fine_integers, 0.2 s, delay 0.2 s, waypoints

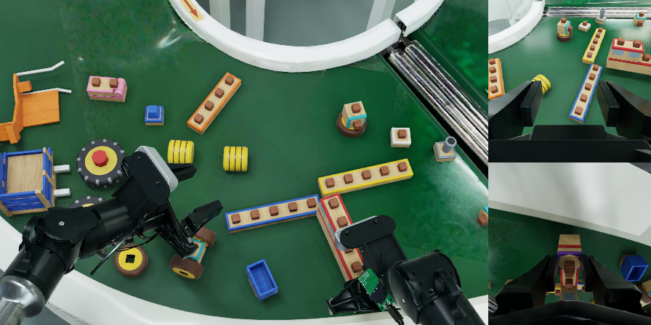R 288 -108 81, 21 13 -97, -53 85 0, 30. L 358 151 166, 63 -61 -48, -69 -72 -1, 56. Camera 10 22 1019, 42 9 -90, 20 -98 0
28788,-10787,8110,-8056,27812,1018,3033,35831,15080,16563,22416,-9072,13339,5558

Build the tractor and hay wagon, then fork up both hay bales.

29271,-10436,8770,-8017,27774,1018,0,36027,15535,15656,23065,-10155,13596,5452
